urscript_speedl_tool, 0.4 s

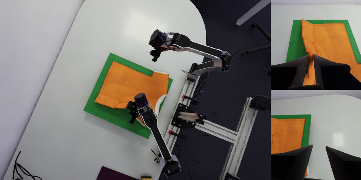R 109 989 335, -39 91 16, 37 0 93, 39. L -16 1028 -5, -45 88 13, 42 8 91, 13. Camera 1222, 1 100 10, 100 -1 0

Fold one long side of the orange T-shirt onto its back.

speedl(in_tool([0.000, 0.000, 0.000, 0.00, 0.00, 0.00]), a=5) # right
rq_move(140) # right
speedl(in_tool([-0.006, 0.100, 0.018, 0.28, 0.01, 0.23]), a=5) # left
rq_move(225) # left
